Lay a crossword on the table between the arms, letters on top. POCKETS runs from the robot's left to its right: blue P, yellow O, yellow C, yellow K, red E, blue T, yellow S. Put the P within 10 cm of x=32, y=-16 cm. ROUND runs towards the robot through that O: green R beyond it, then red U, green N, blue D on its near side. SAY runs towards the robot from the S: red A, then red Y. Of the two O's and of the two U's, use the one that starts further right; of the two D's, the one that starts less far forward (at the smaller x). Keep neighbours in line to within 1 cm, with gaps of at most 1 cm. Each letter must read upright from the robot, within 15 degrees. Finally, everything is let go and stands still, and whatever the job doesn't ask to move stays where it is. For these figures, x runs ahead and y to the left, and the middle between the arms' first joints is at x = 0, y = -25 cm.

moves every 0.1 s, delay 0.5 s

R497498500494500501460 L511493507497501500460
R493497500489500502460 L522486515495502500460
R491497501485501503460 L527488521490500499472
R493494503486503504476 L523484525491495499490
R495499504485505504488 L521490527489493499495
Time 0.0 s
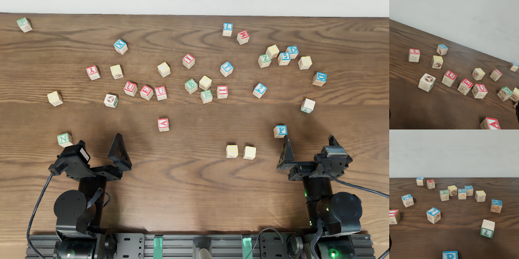C571 R572653302500511599600498500104 L447656300498516599593465508103

R495502504484505504500 L522494527488493499500
R494502504485505504500 L524491529488493498500
R493501505485506505500 L527489530489494497500
R491502506485505505500 L529489531489495496500
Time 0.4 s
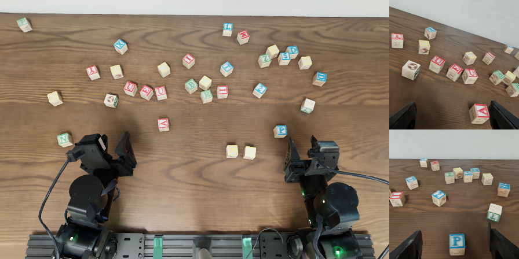C571 R568657302497531595600499503042 L458659305505532595595469505055

R489502507484504505500 L531491530489496496500
R489502507484504505500 L534490531489497496500
R488502507485504505500 L537492530489498495500
R486503507485504505500 L538493531489499495500
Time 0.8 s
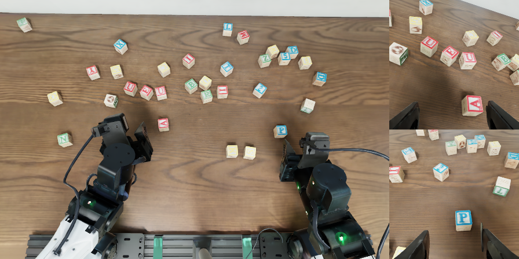C571 R566664301499553585600501501041 L467664313501553585596475514055

R484504507485504506500 L540495531488500494500
R483503508484504506500 L542496531487500494500
R482503508484503506500 L543497531486500494500
R479499509484503506500 L544497531486500494500
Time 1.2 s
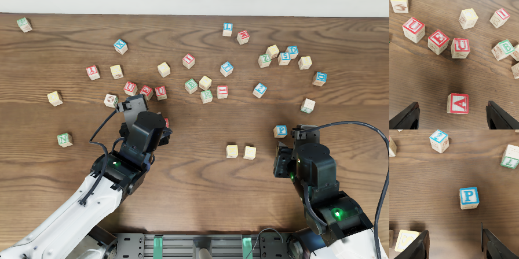C571 R563669301501572569600502496041 L476667320498569572596481521055

R476494509485503505500 L544498531486500494500
R473493510485503505500 L544499530486500494500
R473494510484504505500 L544500530486500494500
R474497510484505505500 L545499529486501494500
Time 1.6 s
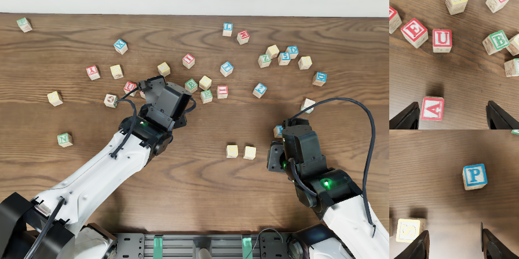C571 R560676301503587549600501491041 L487670328498583556596486525055

R474499509484505505500 L545499529486501494500
R478499511483506506500 L545501527486501494500
R482499513484508506500 L543503526487501494500
R486498513490507506500 L534502519493501494500
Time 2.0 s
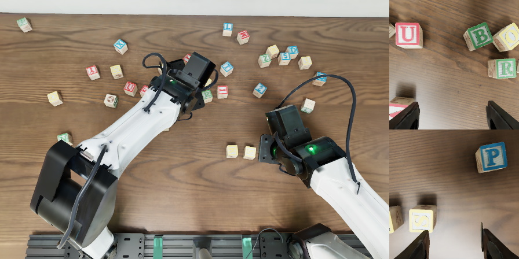C571 R555676301504596528599500488041 L498673337497593537596492527055

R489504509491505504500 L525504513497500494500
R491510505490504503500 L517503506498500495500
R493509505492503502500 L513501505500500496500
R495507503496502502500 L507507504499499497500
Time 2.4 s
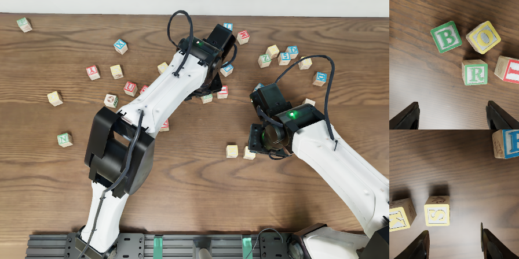C571 R549678302503600506599498483041 L509675344498599517596498528055

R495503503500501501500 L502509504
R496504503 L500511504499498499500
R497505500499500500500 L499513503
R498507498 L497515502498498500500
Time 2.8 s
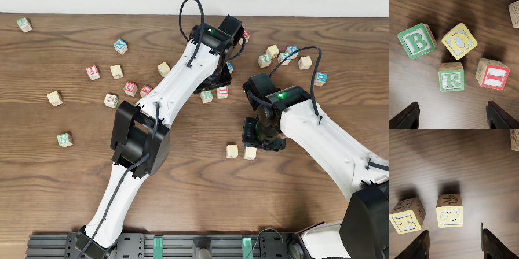C571 R547681302502600494598496480041 L514677347501599513596495527055

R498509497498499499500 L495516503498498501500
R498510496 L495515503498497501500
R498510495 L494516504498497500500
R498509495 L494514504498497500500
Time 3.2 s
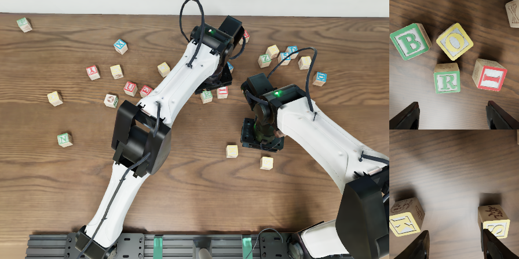C571 R547682303502600493598497480041 L514678347502599513596494527055

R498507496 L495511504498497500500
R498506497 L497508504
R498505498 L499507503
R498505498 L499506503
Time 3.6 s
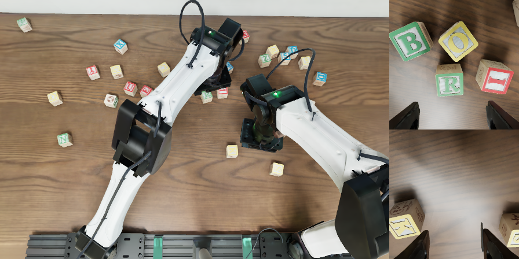C571 R547683302502600493598496480041 L514680347502599511596495528055

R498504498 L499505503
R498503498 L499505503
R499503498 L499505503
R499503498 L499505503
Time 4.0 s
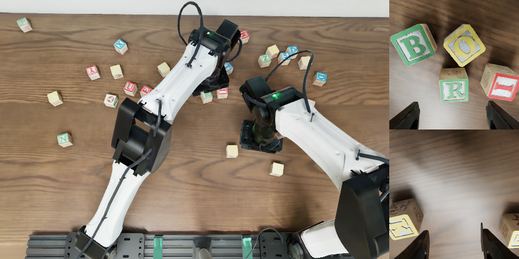C571 R547684302502600493598496481041 L513682347501599510596496529055

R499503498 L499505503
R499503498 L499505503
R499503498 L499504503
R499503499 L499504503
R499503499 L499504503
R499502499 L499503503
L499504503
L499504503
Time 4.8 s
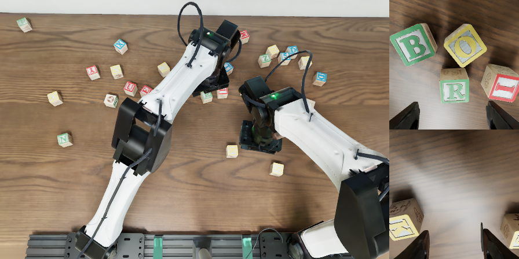C571 R546684301503600492598496481041 L513682347501599510596496529055

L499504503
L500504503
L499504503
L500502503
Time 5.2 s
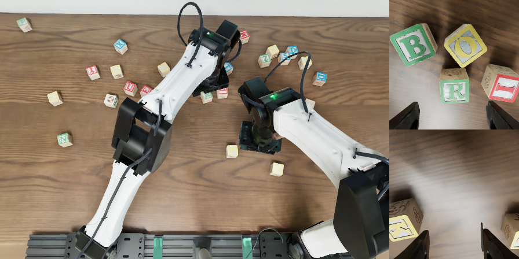C571 R546685301503600492598496481041 L512682347501600510596496529055

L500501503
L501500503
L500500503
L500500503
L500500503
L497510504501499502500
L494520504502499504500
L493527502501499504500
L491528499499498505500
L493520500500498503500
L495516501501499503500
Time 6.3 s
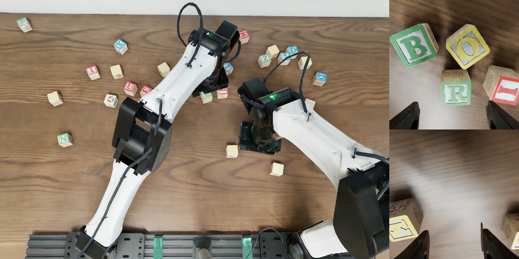C571 R546685301503600492598496481041 L512683348501600510595496530055

L494510500500499503460
L495505501501499503460
L495504501501499502481
L495504501501499502485
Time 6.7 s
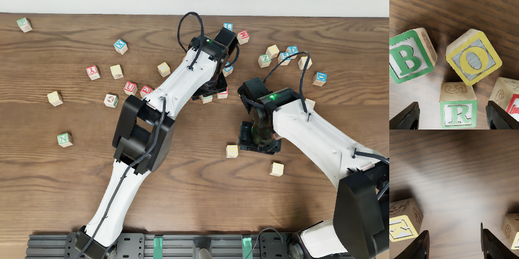C571 R546685301503600492598496481041 L512691348500599510595497530055

L495503501500499502485
L495503501500499502485
R504479504503501502513 L497481500503500500490
R508457507507503504513 L498459499505500498490
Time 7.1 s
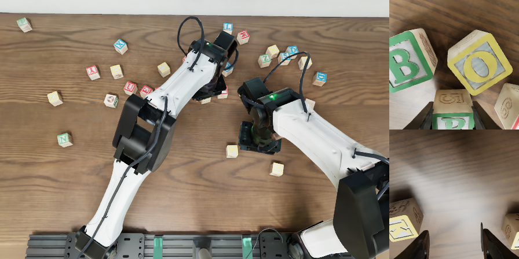C571 R546685301503600492598496481041 L512692348500599510595497531030

R514457501507503504507 L503446499507502497490
R517462500509502505500 L509433501510504495490
R521476490504501503500 L516427505513506494490
R526489483 L511435492511510496490
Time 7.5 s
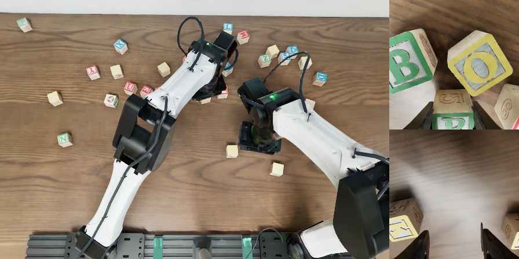C571 R546685301503600491598495481047 L512692348500599510595497531030

R530498479500499500500 L503446477507514498490
R527499482 L498458468504515501490
R523502487502499501500 L498470463505517501490
R520505491503499502500 L500480459507519501490
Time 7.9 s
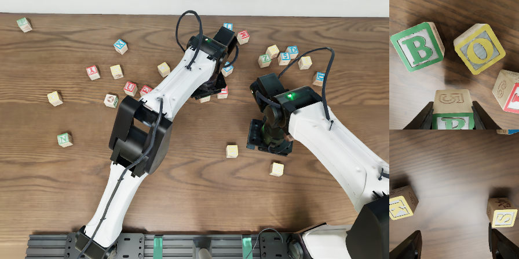C571 R551675299501600495597498476054 L511683347501599512595496531030

R517506493503499502500 L502482461508518500490
R510505497503498502500 L500491472507516501490
R505503500503498502500 L497501483505513502490
R502502501503498501500 L495507488503510503490
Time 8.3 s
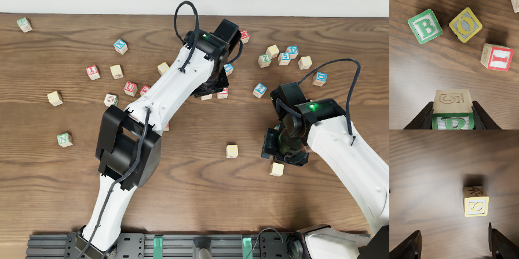C571 R560676292501600492597497474054 L511672339503599515598494520030

R502502500502498501500 L494507494502507503490
R501502500501498500500 L495502499503504501490
R500502500500497500500 L496499502503503501490
R500502500 L496499501502502501490
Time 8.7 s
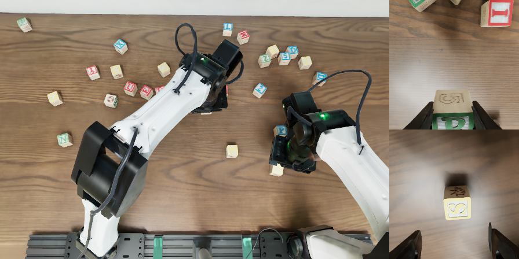C571 R564680290500600493596498474054 L511673329506598518600493505030

R501504500499497499500 L497499502
R501504499499497499500 L496502502501501501490
R500504499499497499500 L494504502
R500503499499497499500 L494506503500501501490
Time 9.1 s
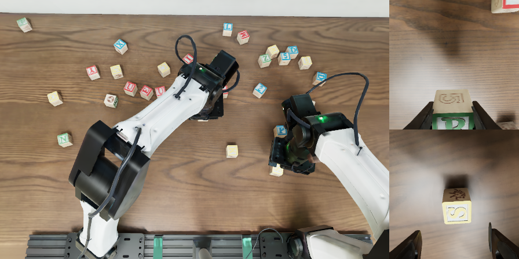C571 R564681289500600493597498474054 L510679327504599516600496501030

R500502500500497500500 L495506502
L497505501
L498504500
L498503499
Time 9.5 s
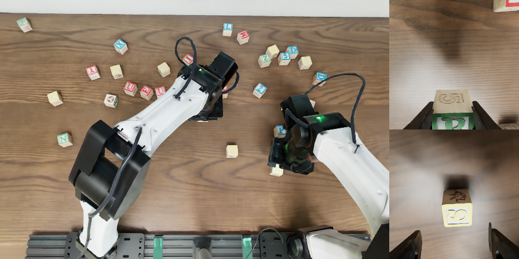C571 R564683289500600492597498475054 L509679327504599516600495501030

L498503499
L498503499
L499502500
L499502500
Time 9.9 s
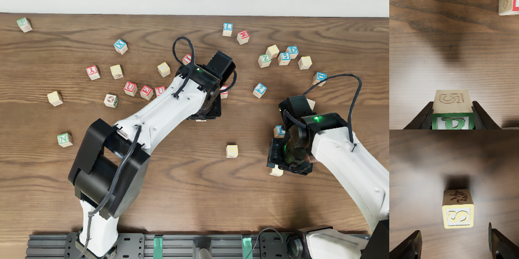C571 R563684289500600491597497475054 L509680328504599516600496502030

L499502500
L499502500
hold
L499502500
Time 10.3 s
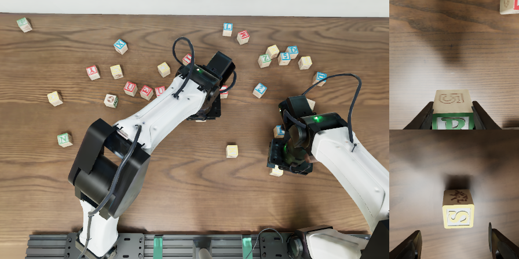C571 R563684289500600491597498477054 L508680327504599516600496502030

L499502500
hold
hold
hold
hold
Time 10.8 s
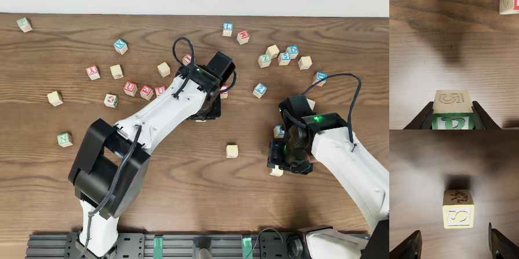C571 R563684289500600491597498478054 L509680327504599516600496501030

hold
R501503500 L499511501499499502490
R502505500500500499500 L499521502498499503490
R502507499500500498500 L498526502497499504490
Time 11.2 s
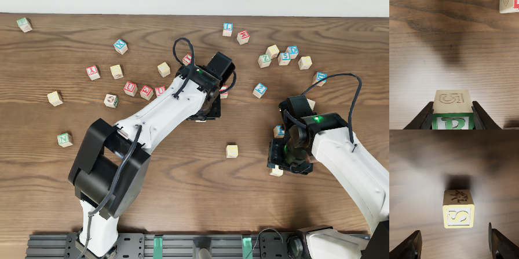C571 R563684289500600491597498478054 L508681327504599516600496500030

R503508498 L497525500497499504490
R503509498500500498500 L498516501498499503490
R503509498501500498500 L498510501
R504509498 L498507502500500502490
R504508498 L498505501500500502490
R503512499502501499500 L497507500499500502490
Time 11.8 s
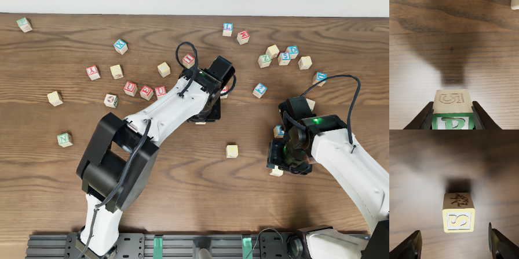C571 R564685289501600493597498478054 L509689328501599512600499500030

R502518500504500499500 L497507500499499502490
R502517497 L497510499498499503490
R502512497501501499500 L496513498497499503490
R501506499501501499473 L497506500499499502514
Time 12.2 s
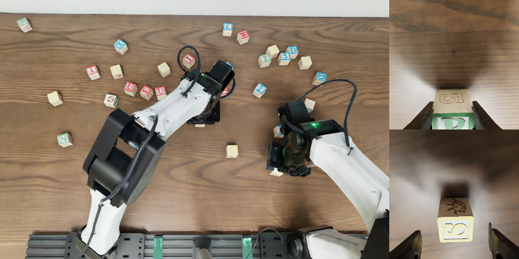C571 R564688289502600494597497478054 L508692327500599510600500500030

R501503499500501499473 L499500502500499501511
R501501499499501499475 L499499502501499501522
R501501499499501499484 L500495503502499501514
R501501499500501499485 L500495503502499501507
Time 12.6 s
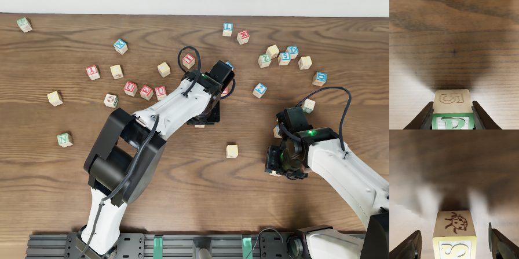C571 R565694289502600499597498478054 L508692327500599510600500500030

R501501499500501499485 L500494503
L500494503
L500495503
R499486500504501501490 L502480503504500498500
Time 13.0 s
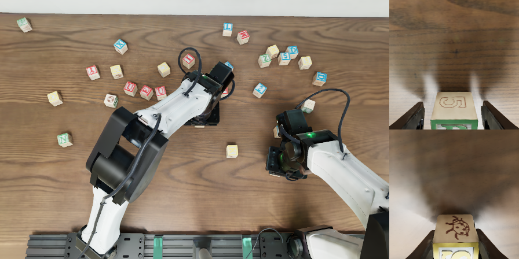C571 R565694289502600499597498478030 L508694327499600509600501500054

R498471501510501503490 L503465503506500496500
R497460509515501504490 L503461503507500495500
R496458514516501504490 L503459503507500495500
R495466512509507505490 L505454506508500494500
R493469512505512506490 L506451509509500494500
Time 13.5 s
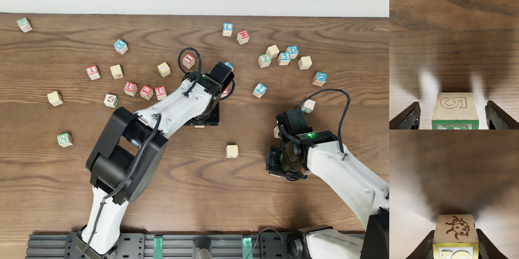C571 R565694289502600500597499478030 L508694327498600509600502500054

R492472515503519507490 L503447510507494493500
R491472517502523508490 L500443512506489493500
R489478520499526507490 L491444517504482492500
R487485522496527507490 L483448520503478492500
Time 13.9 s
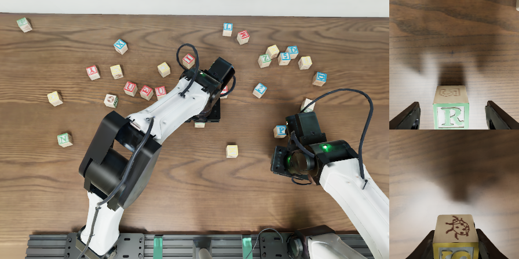C571 R565682289499599514597504477030 L508687328501599514600498500054

R487489523496528506490 L477466521500475493500
R487487525498529506490 L475482521498475494500
R486487527500529507490 L474489520497475495500
R484489527500529508490 L473493520496475495500
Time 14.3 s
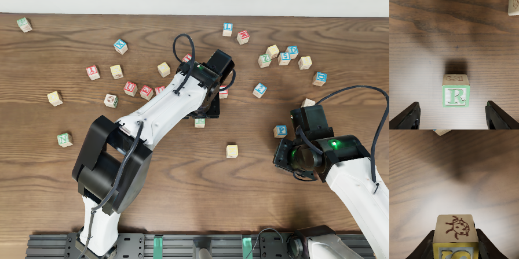C571 R564675293499599516591508458030 L506678329501599513600498507054

R483491526499529508490 L472493520497474496500
R483491526499529507490 L472491521498474496500
R483493527499529507490 L472490521499474496500
R484495527499529507490 L472490521498474496500
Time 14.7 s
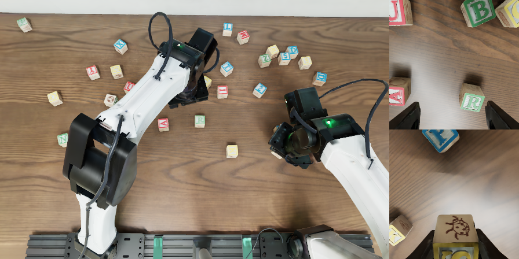C571 R561673299499599513576509436030 L495673336500599511595496531054

R484499529499529507490 L471492521498474497500
R484500530500528507490 L471494522499474497500
R485504528499528507490 L471498521499474498500
R486505526500526507490 L473500518499476499500
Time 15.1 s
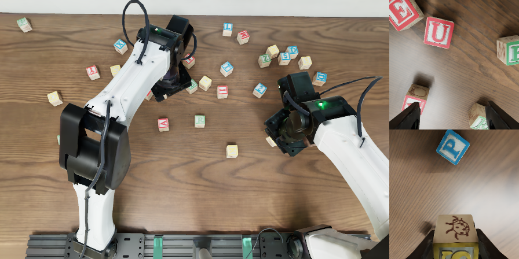C571 R557672307498599513555512417030 L484673342499600506584497555054

R488504521500521506490 L481500514500480500500
R489507517500520506490 L490501511501483499500
R490509516500520506490 L496501510502485499500
R491508513499516505490 L498499508502489499500
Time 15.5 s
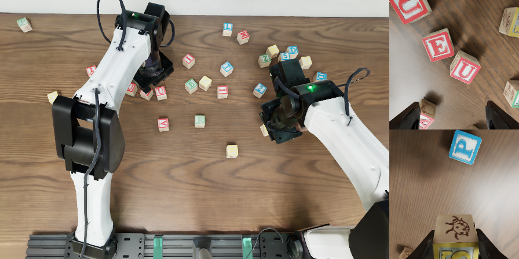C571 R554673314497599512530512405030 L472674348499600502567500574054

R493508507498510503490 L499501506501492499500
R494507504499506502490 L500501505501495499500
R494507502499503502490 L501502504501496499500
R496509499498502501490 L501503503501496499500
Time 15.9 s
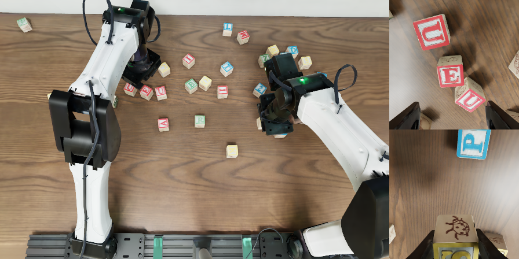C571 R552677318497599513509513401030 L466677350498600499553502585054

R498512495496501500490 L501505501500497499500
R498514494496500500490 L500508498499497499500
R498514494496500500490 L500509497498497499500
R498512495496500500490 L500507497498497499500
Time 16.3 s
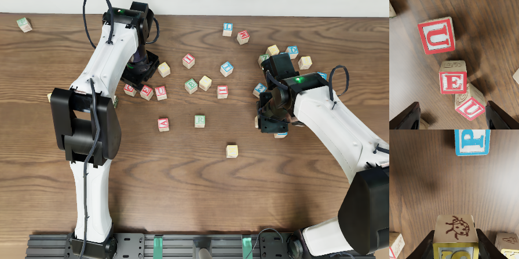C571 R551678320496599513501513401030 L465679351498600498550503587054

R498510496496500500490 L501503498499497498500
R497508498497500500490 L501502498499497498500
R497508498497500500490 L501501499499497499500
R498508498
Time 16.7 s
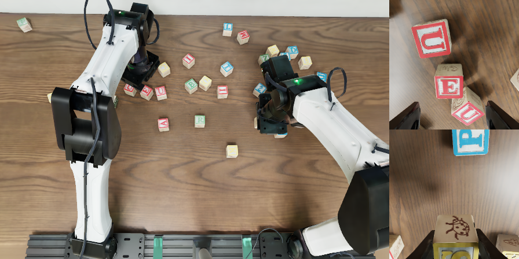C571 R551680319497599512500512401030 L465681351498600498549502587054

R498508498497500500490
R498507498 L502500499
R498507498 L502499500
R498507498 L502499499
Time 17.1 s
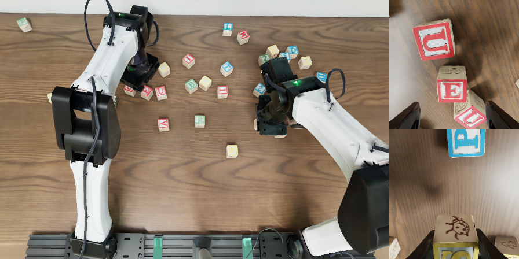C571 R551681318497599512500512401030 L465682351499600497549503587054

R498507498 L502499500
R498507498 L502499500
R498506499 L502499500
R498503499 L502499500
L502499500
